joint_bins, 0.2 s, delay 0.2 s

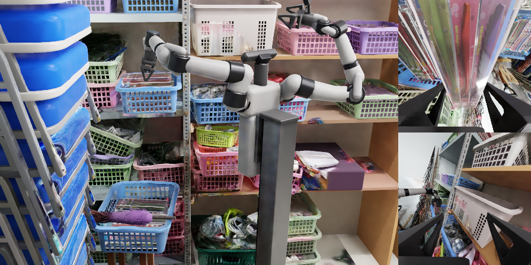R joints -152 128 -54 -132 119 53 -16, 103 -193 915, 88 43 20, 36 -88 31, 89. L joints -98 61 -66 -82 1 -18 -89, 523 289 613, 23 9 -97, -83 53 -15, 71. Torso joints 706. Base. Camera -1287 1223 1061, 77 -53 -34, -57 -82 0

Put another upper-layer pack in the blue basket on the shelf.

128 128 128 128 128 128 128 253 135 109 138 146 120 130 128 155 128 128 128 128
